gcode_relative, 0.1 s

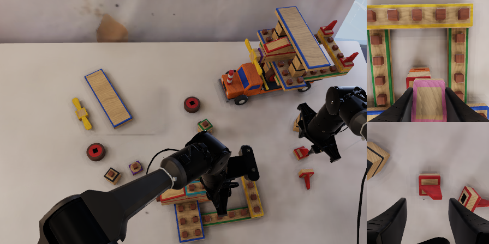R 363 -293 76, 1 0 -100, -94 -34 -1, 44. L 233 -40 101, 0 -18 -98, -99 -11 2, 31. Camera 10 47 845, 48 0 -88, -1 -100 0

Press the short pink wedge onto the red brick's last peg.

T1 G91 G1 X0.0 Y0.0 Z0.0 A0.0 B0.0 C0.0 S45.5
T2 G91 G1 X-0.3 Y0.1 Z0.0 A0.0 B0.0 C0.0 S0.3
